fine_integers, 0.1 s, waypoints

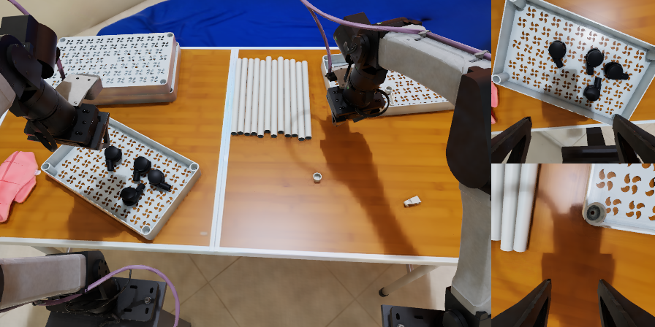R 412 -139 74, 10 5 -99, 32 -95 -2, 41. L 244 356 193, 21 5 -98, -6 -100 -6, 70. Camera -73 2 704, 49 9 -87, 10 -99 -5
41241,-13851,7356,-30605,-4983,-1665,4066,24372,35586,19260,-30711,984,-3206,6958

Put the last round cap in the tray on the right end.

35935,-11555,9050,-30298,-7276,-1152,4518,24373,35506,19232,-30710,965,-3091,7008
